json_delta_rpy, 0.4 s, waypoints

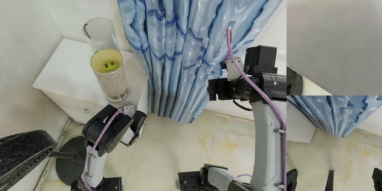R 281 -272 597, 48 1 -88, 1 -100 0, 90. L 345 89 237, 73 14 -66, 15 -99 -5, 90. Camera -2 12 1143, 46 -1 -89, -7 -100 -2

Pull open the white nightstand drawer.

{"left": {"position": {"x": -49.3, "y": 58.4, "z": 2.0}, "rotation": {"roll": 9.2, "pitch": 4.5, "yaw": 5.7}}}
